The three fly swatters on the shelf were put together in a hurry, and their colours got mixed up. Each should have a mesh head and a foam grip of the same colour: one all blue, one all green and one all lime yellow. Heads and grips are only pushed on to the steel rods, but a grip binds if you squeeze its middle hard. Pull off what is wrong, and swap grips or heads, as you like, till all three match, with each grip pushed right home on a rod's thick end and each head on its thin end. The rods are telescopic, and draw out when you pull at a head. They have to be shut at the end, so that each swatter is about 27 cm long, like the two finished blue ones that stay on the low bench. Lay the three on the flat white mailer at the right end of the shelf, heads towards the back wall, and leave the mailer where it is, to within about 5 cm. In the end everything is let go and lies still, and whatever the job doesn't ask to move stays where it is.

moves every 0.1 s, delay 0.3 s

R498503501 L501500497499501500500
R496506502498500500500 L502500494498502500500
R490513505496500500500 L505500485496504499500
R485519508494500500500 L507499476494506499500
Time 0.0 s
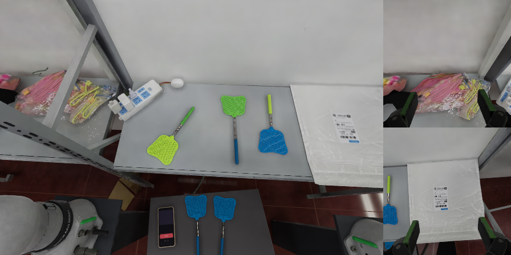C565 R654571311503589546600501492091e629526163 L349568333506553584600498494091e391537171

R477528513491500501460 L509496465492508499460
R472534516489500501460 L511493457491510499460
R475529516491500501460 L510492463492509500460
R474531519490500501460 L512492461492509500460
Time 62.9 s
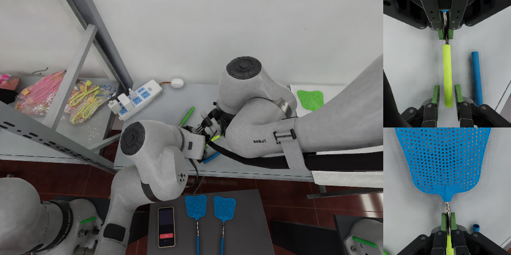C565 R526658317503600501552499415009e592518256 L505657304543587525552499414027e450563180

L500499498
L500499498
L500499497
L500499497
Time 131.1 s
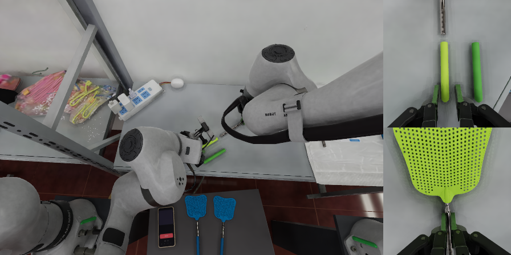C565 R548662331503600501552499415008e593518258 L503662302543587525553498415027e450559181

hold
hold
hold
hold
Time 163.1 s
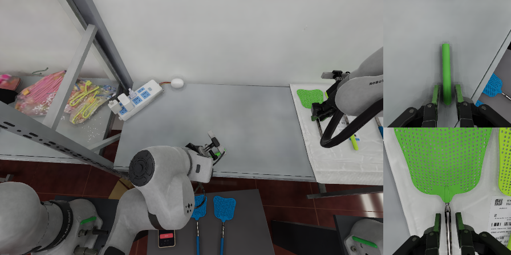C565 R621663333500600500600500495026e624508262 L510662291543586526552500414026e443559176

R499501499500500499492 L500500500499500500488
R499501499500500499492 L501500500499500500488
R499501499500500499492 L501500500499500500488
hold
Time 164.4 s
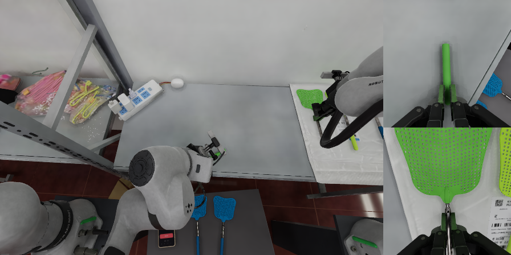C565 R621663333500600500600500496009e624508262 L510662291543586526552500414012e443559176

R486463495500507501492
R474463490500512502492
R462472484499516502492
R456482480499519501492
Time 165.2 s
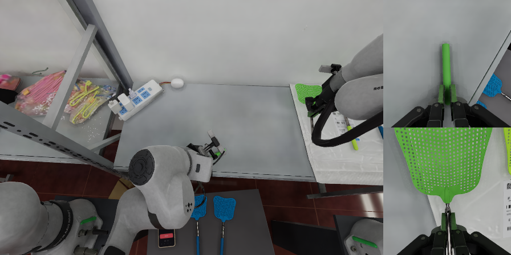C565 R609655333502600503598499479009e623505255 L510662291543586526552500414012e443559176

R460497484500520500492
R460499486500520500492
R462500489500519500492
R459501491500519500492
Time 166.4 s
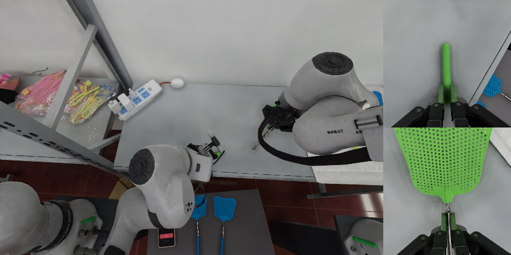C565 R572658322504600505572501431009e610507253 L510662291543587526552499414012e443559176

R479500496498511498492
R485499497498509498492
R489500498498507498492
R493500498498505498492
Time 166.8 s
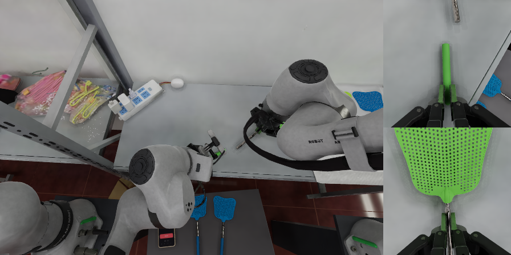C565 R560660320504600506559502420009e604510254 L510662291543587525552499414012e443559176

R495501498497504498492
R495501498497504499492
R495501498497504499492
R497502497497503499492
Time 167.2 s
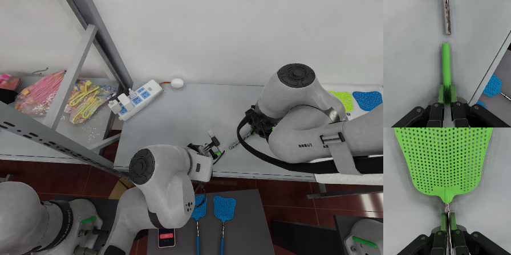C565 R555661319505600506554502416009e601511254 L510662291543587525552499414012e443559176

R497502497497502499492
R498501497497502499492
R499500497497502499492
R499499497497502499492
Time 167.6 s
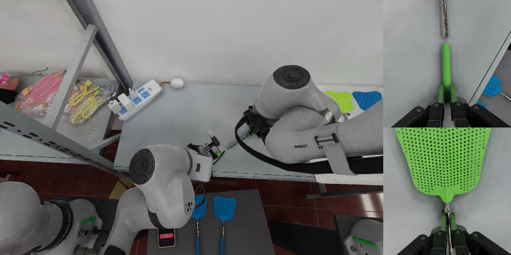C565 R554663319506600506553502415009e600512255 L510662291543587525552499414012e443559176

R500498497497501499492
R500497497
R500497497
R500497497
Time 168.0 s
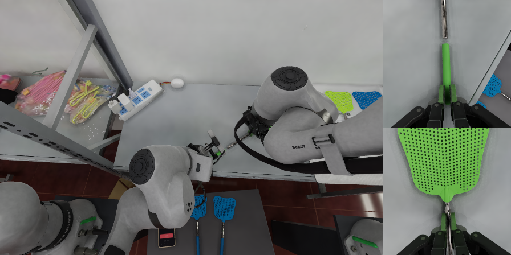C565 R554663319506600506552502415008e599513255 L510662291543587525552499414012e443559176

R500497497
R500497497
R500497497
R500497498
R500497500
R501497501
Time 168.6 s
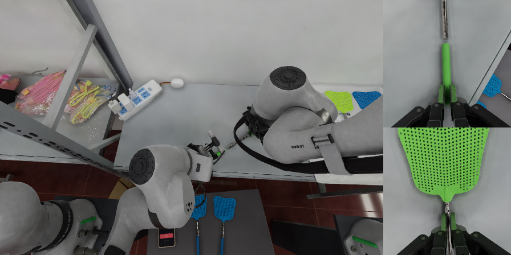C565 R554663318507600505552501415008e599513255 L510662291543587525552499414012e443559176

R501497501
R501498501
R501498501
R500497501
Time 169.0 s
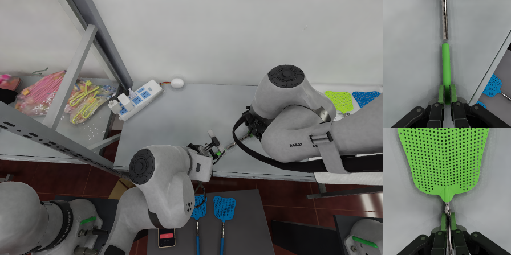C565 R553663318507600503551499414008e599513255 L510662291543587525552500414012e443559176

R499497501501499500492
R499496500501499499492
R498496500502499498492
R499496500
R500496501
R503497502
R504497504
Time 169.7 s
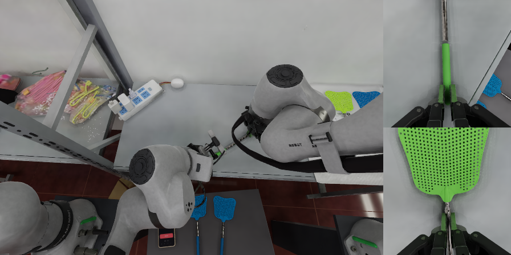C565 R552663317507600503552499414008e598513255 L510662291543587525552500414012e443559176

R504497503
R503498502
R503498502
R503498502
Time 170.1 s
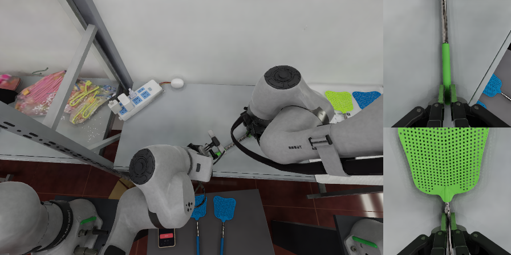C565 R552663317508600504552499415008e598513254 L510662291543587525552500414012e443559176

R503498502
R503498502
R503498502
R502498501
R501498500
R501498499
hold
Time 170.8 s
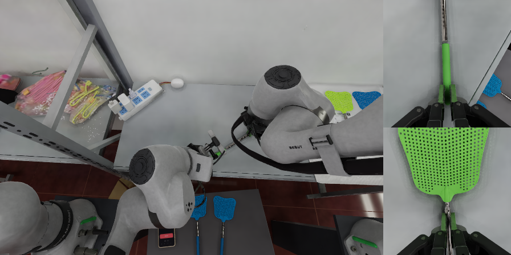C565 R553662318509600505552500415008e598513254 L510662291543587525552500414012e443559176

hold
hold
hold
hold
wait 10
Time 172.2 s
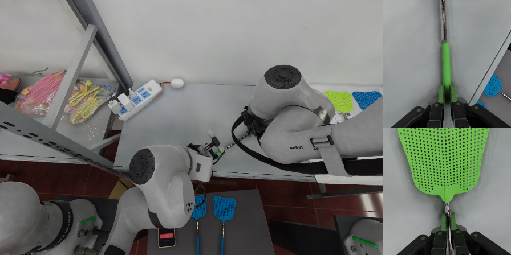C565 R553662318509599505552500415008e598513254 L510662291543587525552500414012e443559176

hold
hold
hold
R499500500
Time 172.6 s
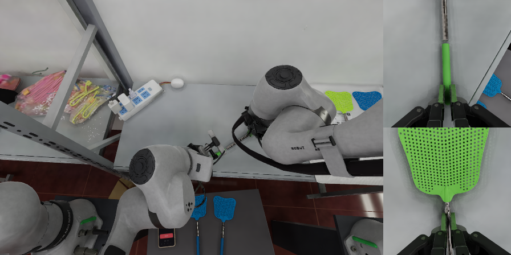C565 R553662318509599505552500415008e598512254 L510662291543587525552500414012e443559176

R498500499
R496501498
R495501497
R494501497
R494501496
R494501496
R494501496
R493501495
R492501495
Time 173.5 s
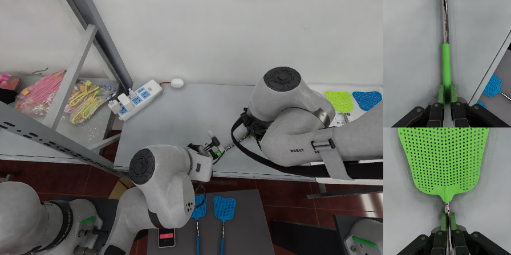C565 R552662317509599505552500415008e598512253 L510662291543587525552500414012e443559176

R492501495
R492501495
R492501495
R492501495
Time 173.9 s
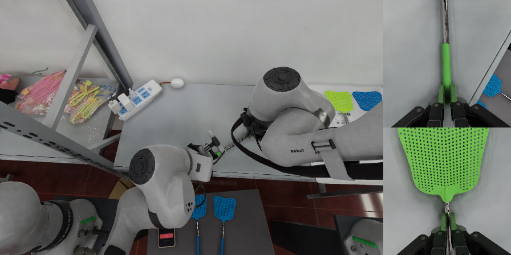C565 R552662317509599505552500414008e598512253 L510662291543587525552500414012e443559176

R492501495
R492501495
R492501496
R492501496
R494501497
R495501498
R498501499
R500501501
R501501502
R503501502
R505501503
R504501503
R504501504
R504500504
R503500504
R503500504
R503500504
R503500504
R503500504
R503500503
R502500503
R501500502
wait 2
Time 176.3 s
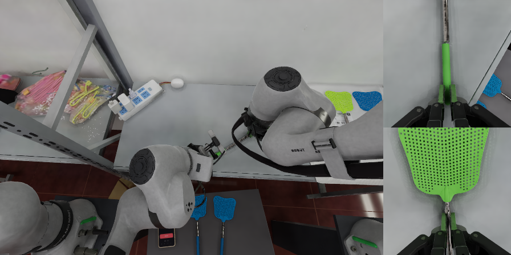C565 R553662317510599505551500414008e598512253 L510662291543587525552500414012e443559176

hold
hold
R499501501
R499501501
R498501501
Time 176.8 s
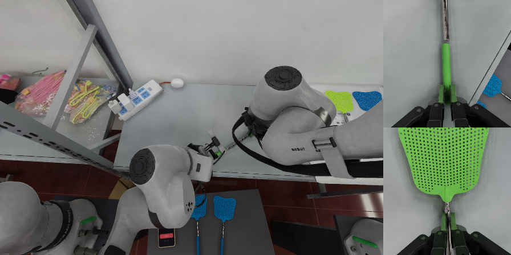C565 R553662317510599505552500415008e598512253 L510662291543587525552500414012e443559176

R497501501
R497501500
R497501500
R497501500
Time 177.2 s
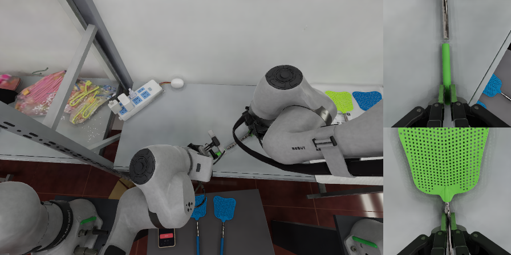C565 R554662318510599505552499415008e599512254 L510662291543587525552500414012e443559176

R497501500
R497501500
R497501500
R497501500
R497501500
R497501501
R498501501
R499501501
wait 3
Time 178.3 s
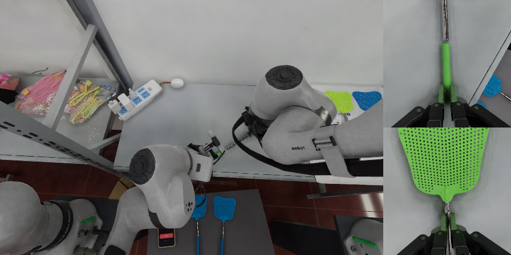C565 R553662318509599505552500415008e599512254 L510662291543587525552499414012e443559176

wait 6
R499501500
R498501500
R496501499
R495501498
R494501498
R493501498
R493501498
R493501497
R492501497
R491501497
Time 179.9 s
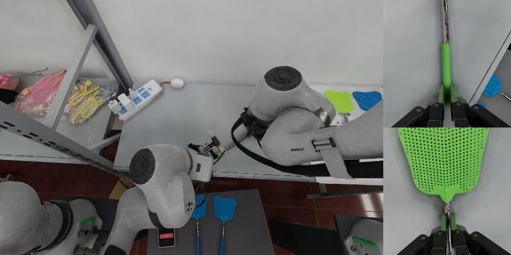C565 R552662317508600505553500415008e599512254 L510662291543587525552499414012e443559177

R491501497
R491501497
R491501497
R491501497
R491501497
R492501497
R492501497
R492501497
R493501498
R495501499
R497501500
R500501502
R501501502
R503501503
R504501504
R504501504
R504501504
R504501504
R504501504
R504501504
R504501504
R504501503
R503501502
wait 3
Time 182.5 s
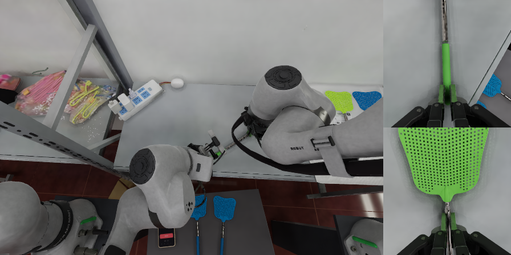C565 R553662318509599505552500415008e598513254 L510662291543587525552499414012e443559177

R499500500
R499500499
R497500498
R496500497
R494500496
R493500495
R491500494
R490500493
R491500493
R492500493
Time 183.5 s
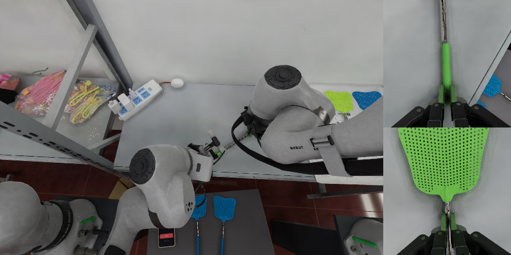C565 R552662318509599505552500415008e598513254 L510662291543587525552499414012e443559177

R493500493
R493500493
R494500493
R493500493
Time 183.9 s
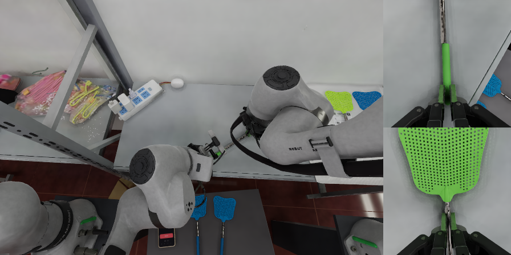C565 R551662318509599505552500415008e598513254 L510662291543587525552499414012e443559177

R494500493
R494500493
R494500493
R494500493
R495500494
R497500495
R499500497
R502501498
R503501499
R505501500
R506501501
R506501501
R506501501
R506501501
R506500501
R506500501
R505499501
R505499501
R505499501
R505499501
R504499501
R504499500
R503499500
R503499500
R503499500
R503499500
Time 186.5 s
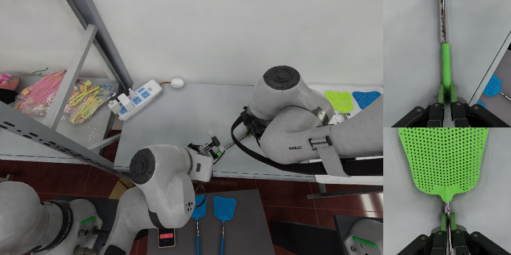C565 R552663318509599505551500414008e598513254 L510662291543587525552499414012e444559177

R503499500
R502499499
R502499499
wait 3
R500498500
R500498500
R500498500
R500498500
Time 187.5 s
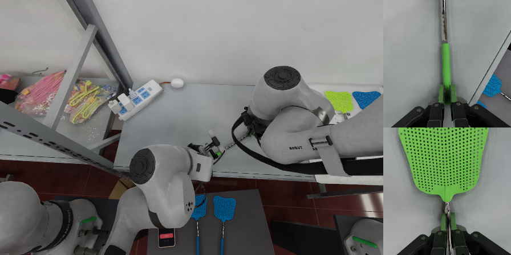C565 R553663318509599505552499414008e598513254 L510662291543587525552499414012e444559177

R499498500
R499498499
R497498498
R495498497
R494498496
R492498495
R491499494
R489499493501500499492
R489499494
R490499494
R492499496
R493499497
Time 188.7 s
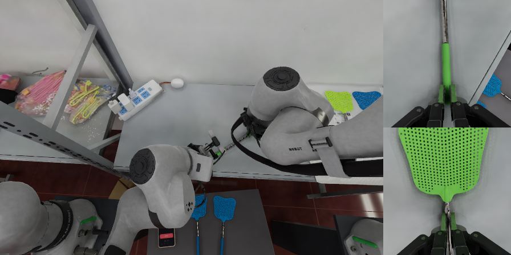C565 R552663317509599505553499415008e598513254 L510662291543587525552499414012e444559177

R493499497
R493499497
R494499498
R497499499
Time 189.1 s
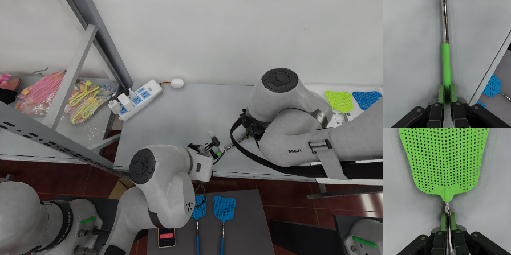C565 R551663317509599505553500415008e597513254 L510662291543587525552499414012e444559177

hold
R502500502
R503500503
R503500503
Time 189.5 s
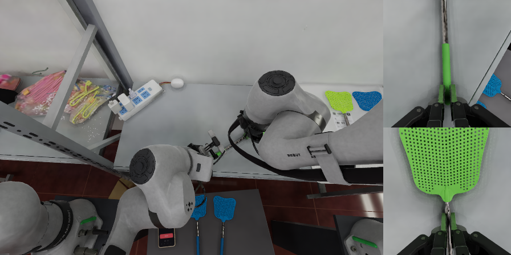C565 R549662315509599506552500415008e597513253 L510662291543587525552499414012e444559177

R502500503
R502500502
R502500502
R502500502
R502500502
R502500502
R502500502
R502500502
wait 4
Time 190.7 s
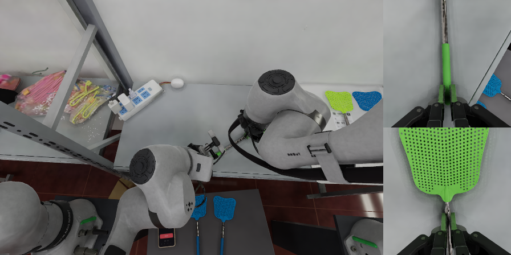C565 R550662316510599506552500415008e597513253 L510662291543587525552499414012e444559177

R497499499 L499498499
R495497498500500501492 L499496499
R488493494499500502492 L499491499
R482489490 L499486499
R474486485499500503492 L499482499
R469485480498500504492 L499479499
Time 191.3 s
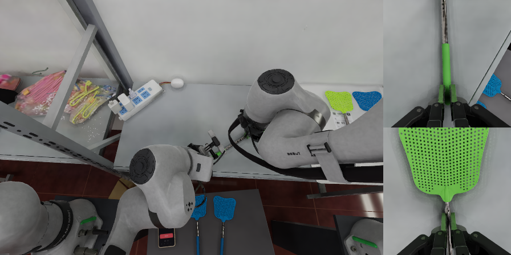C565 R550662316510599506552500415008e597513253 L510662291543587525552499414012e444559177

R466487477498500505492 L499479498
R466489476497501505492 L498480497
R467492476497501505492 L498482497
R463493474497501506492 L499482498
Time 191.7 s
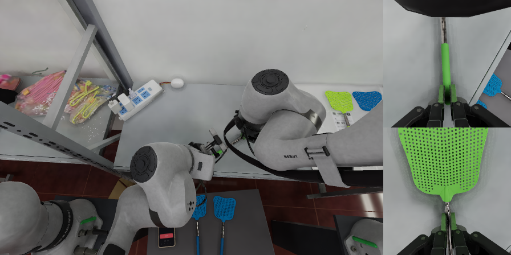C565 R545660314510599506553500415009e596513252 L511660292542587525551500414012e443558177

R461494474497501506492 L502481501
R459494473497501507492 L506481503501499497490
R460494474497501507492 L510481506501499497490
R461495475497500507492 L513481508502499496490
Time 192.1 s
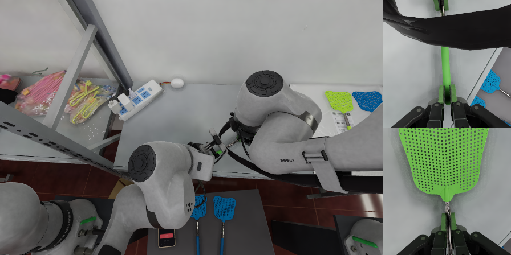C565 R541659311509599504553499415008e596513251 L510658291541588524551500414012e442555177

R462495476497500507492 L515480509502499496490
R464495477497500508492 L518479510502498495490
R463496477497500508492 L520478512502498495490
R462496477497499509492 L522478512503498494490
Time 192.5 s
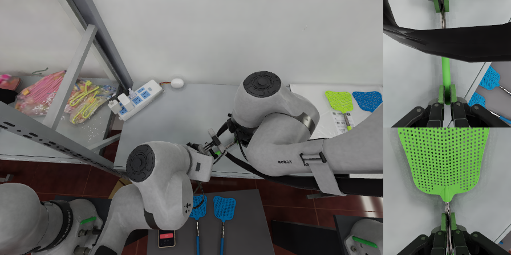C565 R539659309508600503552498415008e596513251 L508658290539589524550501414012e441554177

R460495476496498511492 L525476514504499492490
R460496477495498512492 L528475517505499490490
R461496479495498513492 L530475519506498488490
R463496481495498513492 L530476520508498487490
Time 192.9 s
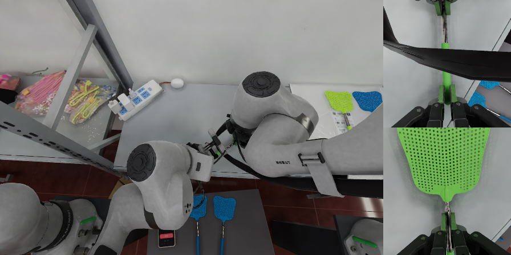C565 R537659307506600501551498414009e596513251 L508658290539589523550501414012e441554177

R465496483497499512492 L528477520508499488490
R465496484497499512492 L527478521509500489490
R466496485497499512492 L526479521510500489490
R464496484497499513492 L526479521510499489490
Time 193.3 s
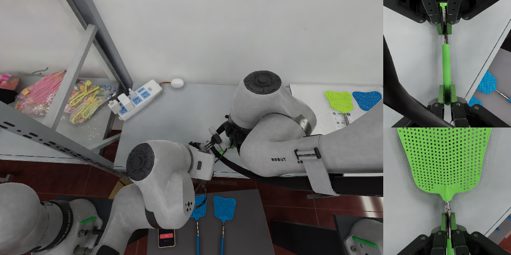C565 R533659305502600497551496414009e596513251 L511657290542588523551498414012e442554177

R462495482498499513492 L526479520510499490490
R459494481499499512492 L526479520509499490490
R459493480500499511492 L526479518509499491490
R459492479500499510492 L525479518508499491490
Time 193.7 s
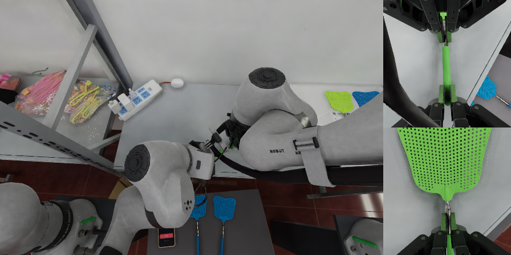C565 R533660305497600493551495414008e597513253 L513656292547585525551497414012e442556176

R459492478500499510492 L525478517508499492490
R459491478500499510492 L525478517508499492490
R459491478500499510492 L525478517508499492490
R459491478500499509492 L525478517508499492490
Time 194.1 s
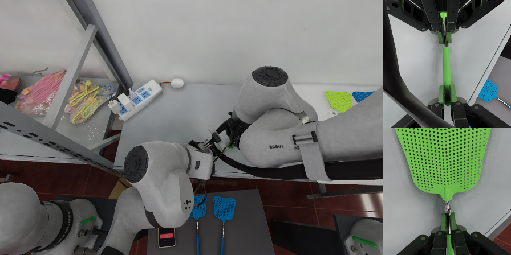C565 R533660305496600492551495414008e597513254 L513656293548584526551498414012e442557176

R459491478501499509492 L525478517508499492490
R459491478501499509492 L525478517508499492490
R461491479501499509492 L523479515508499492490
R464491480501499509492 L521481514508500492490
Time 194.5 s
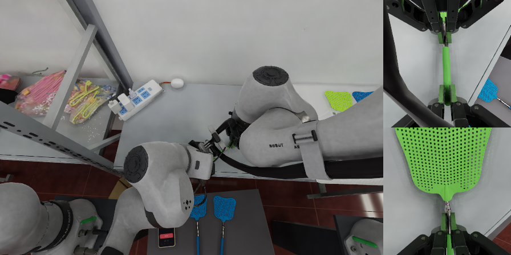C565 R533660305495600492551495414008e597513254 L513656293548584526551498414012e442557176

R470491484501499509492 L515485510508500492490
R476491488500499509492 L509490506508499493490
R482491492500499509492 L502494502508499493490
R488491496501499509492 L496497499507499494490
R490490498501500508492 L494497499507500495490
R493490500502500507492 L492497499506500497490
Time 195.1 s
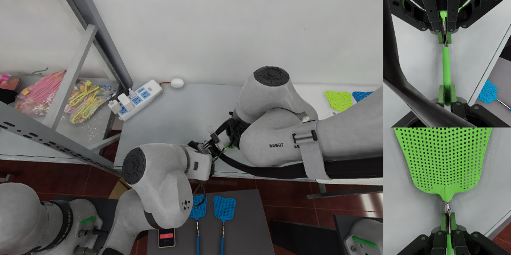C565 R533660305494599491552495414008e597513254 L513657292550582527551497414012e442558176

R494490501502500506492 L493496500506500498490
R495490502502500506492 L494495501505500498490
R495490502502500506492 L494495501505500498515
R495490502502500506492 L494495501504500499515
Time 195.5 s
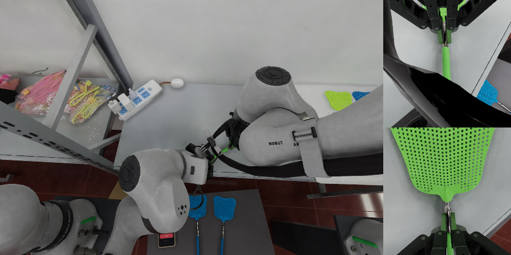C565 R533660304493599490552495415008e598513255 L512658291552580529552497414012e440560174

R495490502502500506492 L494495501504501499515
R497492501502500505492 L494494503504500499506
R500494500502500504492 L494493504504500499500
R501496500502501503492 L494493504504500499500
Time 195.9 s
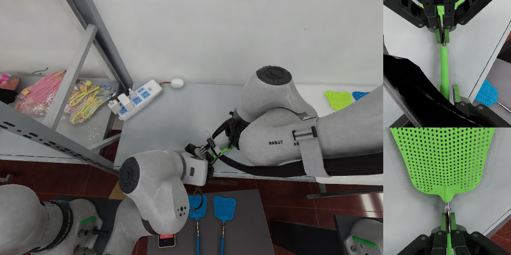C565 R532660305492599490552496415008e598513255 L512658291553580529552497414021e439560173

R501496500501501503492 L494493504504500499500
R501496500501501503492 L494493504504500499500
R501496500501501503492 L494493504504500499500
R501496500501500503492 L494493504504500498500
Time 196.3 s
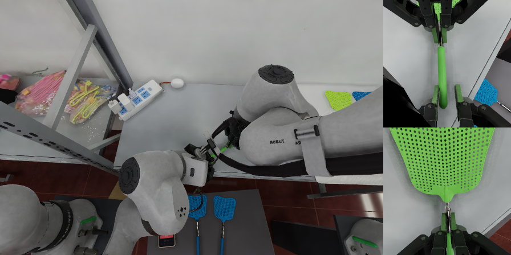C565 R531659305490599491553498415008e599513255 L512658291553580529551497414027e439561173

R501496499 L495494503504499499500
R506496502 L495490502503499499500
R511496504 L495486502
R525494510501498502492 L492476500500499500500
